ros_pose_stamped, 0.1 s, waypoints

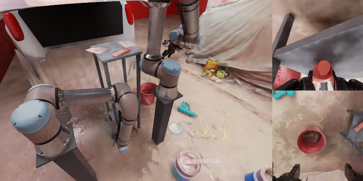R 355 -638 705, 36 16 -92, -17 98 10, 88. L 288 -167 206, 69 -40 -60, 50 87 0, 37. Camera -452 149 1213, 67 -38 -64, -50 -86 -2
right_pose: {position: {x: 0.3554, y: -0.6380, z: 0.7053}, orientation: {x: -0.072, y: 0.977, z: 0.066, w: 0.191}}
right_gripper: {position: 0.0876}
left_pose: {position: {x: 0.2882, y: -0.1672, z: 0.2061}, orientation: {x: 0.232, y: 0.863, z: -0.116, w: 0.433}}
left_gripper: {position: 0.0375}

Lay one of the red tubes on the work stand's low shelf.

right_pose: {position: {x: 0.3554, y: -0.6376, z: 0.7050}, orientation: {x: -0.072, y: 0.977, z: 0.064, w: 0.189}}
left_pose: {position: {x: 0.2904, y: -0.1686, z: 0.1933}, orientation: {x: 0.232, y: 0.863, z: -0.117, w: 0.433}}
left_gripper: {position: 0.0511}
